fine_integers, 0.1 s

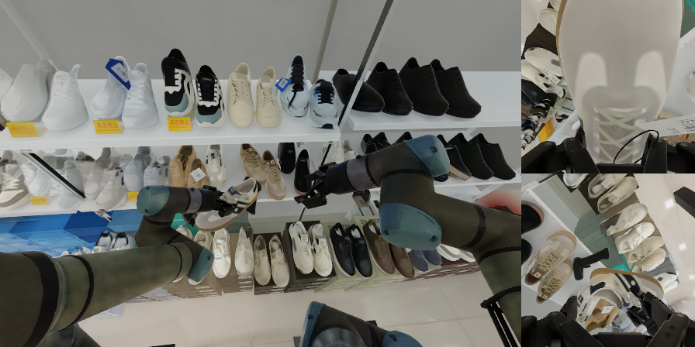R 402 -166 332, 36 51 -79, -82 57 -1, 88. L 484 64 163, 42 -57 -71, 81 58 0, 62. Camera 81 6 795, 64 -9 -76, -9 -100 4
40217,-16596,33161,-11739,22296,3975,8760,48436,6415,16299,10962,21366,-4528,6205

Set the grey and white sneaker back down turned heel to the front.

40973,-10552,28942,-14676,20270,5481,8760,45072,6480,16689,14195,19825,-5832,2136
